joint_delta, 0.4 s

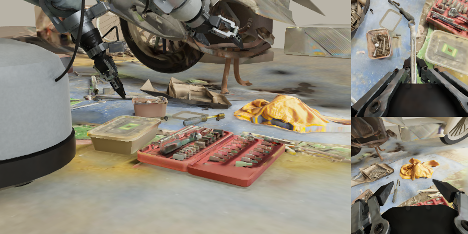R joints -90 65 21 116 21 -26 9, 426 -204 228, 82 13 -56, 16 -99 1, 101. L joints 60 -51 37 -110 -49 36 -35, 257 18 90, 39 -31 -87, -62 -79 1, 14. Camera -250 -919 313, 57 78 -26, 81 -59 0

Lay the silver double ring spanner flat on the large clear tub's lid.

L381494628513548535600486
